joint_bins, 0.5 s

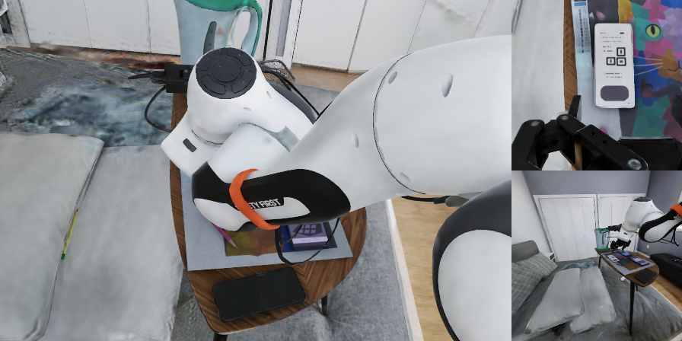R joints 32 -18 -16 -148 -39 158 -128, 509 147 109, 50 -1 -87, -2 -100 0, 88. Camera -111 202 702, 70 -15 -70, -12 -99 10

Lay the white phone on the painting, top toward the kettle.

done
